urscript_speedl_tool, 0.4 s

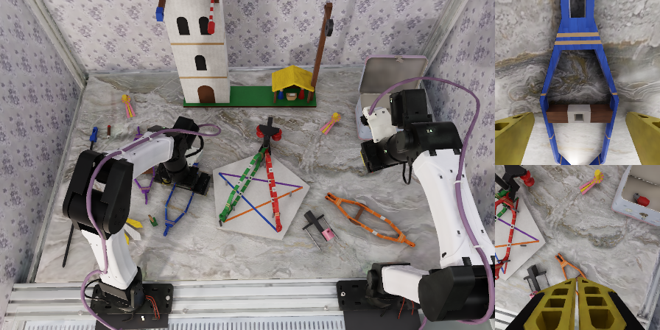R 274 737 431, -13 91 40, 95 0 30, 0. L -199 939 453, 0 100 0, 96 0 -29, 92. Camera 953, -2 87 49, 100 2 0

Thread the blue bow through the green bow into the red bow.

speedl(in_tool([0.000, 0.000, 0.000, 0.00, 0.00, 0.00]), a=5) # right
rq_move(255) # right
speedl(in_tool([0.001, 0.001, 0.000, 0.00, 0.00, 0.00]), a=5) # left
rq_move(0) # left
